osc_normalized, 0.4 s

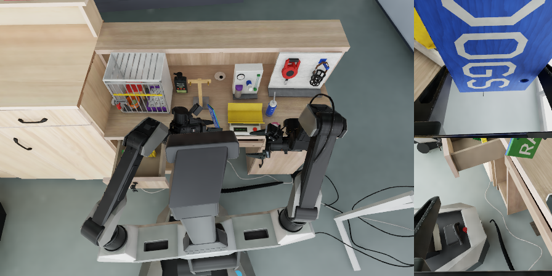R 279 -219 159, 27 91 -32, 93 -33 -15, 102. L 394 -95 130, 12 -97 -20, -79 -22 58, 80. Camera -109 -16 997, 46 -3 -89, -10 -100 -2

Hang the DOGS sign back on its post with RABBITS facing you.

[-0.005, 0.033, 0.010, 0.016, -0.015, 0.022, -0.94, -0.112, -0.017, -0.041, 0.180, -0.178, -0.238, 0.26]
